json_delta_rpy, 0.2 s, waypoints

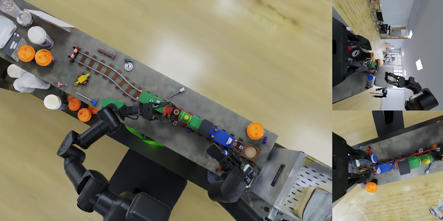R 450 -207 188, 26 -1 -96, 94 -20 26, 28. L 492 110 150, 51 -86 0, -86 -51 1, 35. Camera 389 102 1438, 6 4 -100, 52 -85 0

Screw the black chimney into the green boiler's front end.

{"right": {"position": {"x": 0.0, "y": 0.0, "z": -0.3}, "rotation": {"roll": -0.2, "pitch": 0.2, "yaw": -0.1}, "grip": 0.32}, "left": {"position": {"x": -1.9, "y": -0.3, "z": -0.9}, "rotation": {"roll": -0.1, "pitch": 0.2, "yaw": 0.2}, "grip": 0.27}}
